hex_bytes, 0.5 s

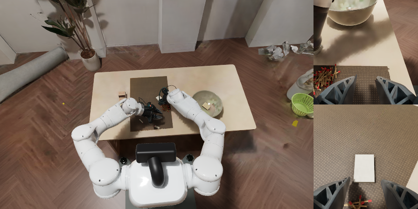R 33 1227 730, -34 82 46, 80 0 60, 45. L 16 1165 567, 78 62 7, 8 0 -100, 26. Camera 1262, 0 87 49, 100 1 0

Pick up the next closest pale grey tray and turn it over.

8117FF8FC800800800756800800800800800800B5E
